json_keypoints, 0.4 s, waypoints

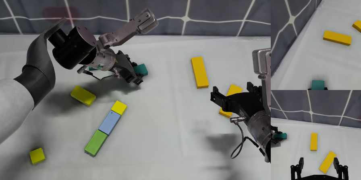R 462 -219 159, 79 14 -60, 16 -99 -2, 71. L 589 -3 22, 26 -51 -82, -89 -46 0, 31. Camera 117 -6 852, 45 0 -90, 1 -100 0
{"right": {"points": [367.4, -235.2, 230.4, 455.3, -173.9, 159.9, 469.4, -263.4, 158.1]}, "left": {"points": [558.0, 58.0, 120.6, 565.8, -14.6, 21.9, 611.5, 8.9, 21.7]}}

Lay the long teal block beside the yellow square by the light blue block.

{"left": {"points": [559.5, 58.1, 142.6, 574.4, -11.4, 44.2, 607.1, 5.3, 44.2]}}
